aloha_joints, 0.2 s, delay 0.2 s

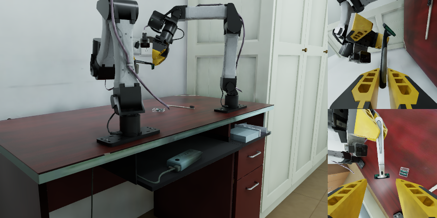R joints 41 88 87 -63 -26 9, 220 -21 233, 1 59 -81, 62 -64 -46, 58. L joints -18 98 36 79 71 86, 283 53 227, 1 -100 9, 22 -9 -97, 14. Camera -597 810 232, 66 -72 -18, -74 -68 0
[-0.313, 1.711, 0.632, 1.386, 1.240, 1.492, 0.15, 0.711, 1.537, 1.514, -1.100, -0.449, 0.155, 0.62]

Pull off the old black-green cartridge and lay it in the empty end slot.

[-0.313, 1.711, 0.632, 1.386, 1.240, 1.492, 0.00, 0.710, 1.542, 1.455, -1.027, -0.489, 0.123, 0.53]
